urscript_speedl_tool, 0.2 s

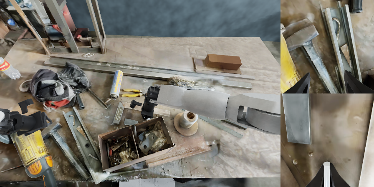R 27 793 320, -22 95 -22, 18 26 95, 8. L -441 621 215, 6 96 27, 92 -16 35, 50. Base. Head 0 58. Camera 807, 0 85 53, 100 0 0

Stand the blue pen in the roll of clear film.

speedl(in_tool([-0.005, -0.017, 0.007, 0.05, -0.02, 0.02]), a=5) # right
rq_move(255) # right
speedl(in_tool([0.000, 0.000, 0.000, 0.00, 0.00, 0.00]), a=5) # left
rq_move(113) # left
set_base([0.000, 0.000, 0.00])
set_head([0.00, 0.00])
